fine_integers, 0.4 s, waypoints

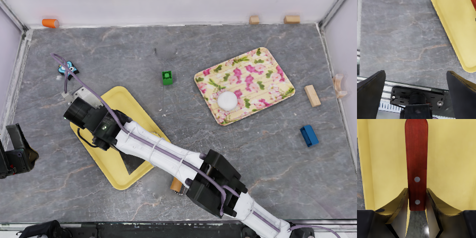R 315 187 70, 45 35 -82, 67 -74 4, 23. L 191 344 242, 56 9 -82, 18 -98 1, 84. Camera 64 -39 817, 35 2 -94, 0 -100 -2
31497,18657,7039,-26477,-10331,-8487,2276,19097,34399,24229,-29471,-2730,-9179,8422

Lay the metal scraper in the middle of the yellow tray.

30770,20406,7047,-25848,-10701,-8348,0,19114,34395,24224,-29471,-2728,-9173,8460
